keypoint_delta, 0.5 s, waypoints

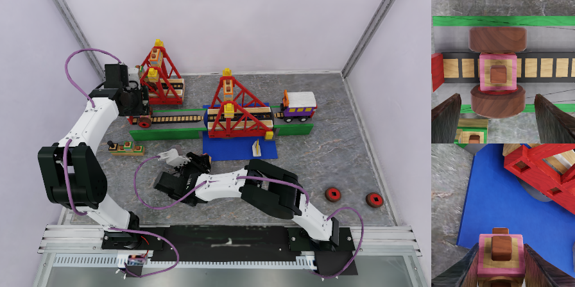R -74 790 383, 10 28 95, 76 -65 11, 31. L -301 700 537, 0 79 62, 100 -1 1, 54. Camera 850, -3 87 49, 100 3 0

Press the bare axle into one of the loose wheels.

R677433480564591417526606443 L500500500504500500495500500
